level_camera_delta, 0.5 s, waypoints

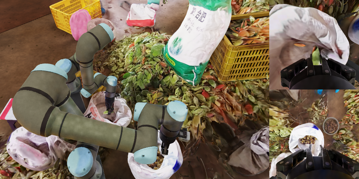R 149 836 325, -4 99 -10, -22 -10 -97, 35. L -200 1193 765, -14 94 -30, 45 -21 -87, 30. Camera 1368, 1 76 65, 100 -1 0

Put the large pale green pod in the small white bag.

R500500500500500500499 L487544491500500500499
